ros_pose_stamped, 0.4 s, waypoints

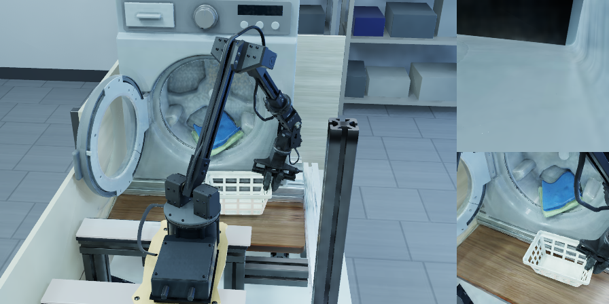R 277 -132 71, -2 24 -97, 7 -97 -24, 6. Camera -804 -132 741, 88 8 -48, 9 -100 0
pose: {position: {x: 0.2769, y: -0.1316, z: 0.0708}, orientation: {x: -0.992, y: -0.038, z: 0.006, w: 0.123}}
gripper: {position: 0.0063}

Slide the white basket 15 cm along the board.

pose: {position: {x: 0.2714, y: -0.0493, z: 0.0700}, orientation: {x: -0.992, y: -0.017, z: 0.003, w: 0.127}}
gripper: {position: 0.0000}
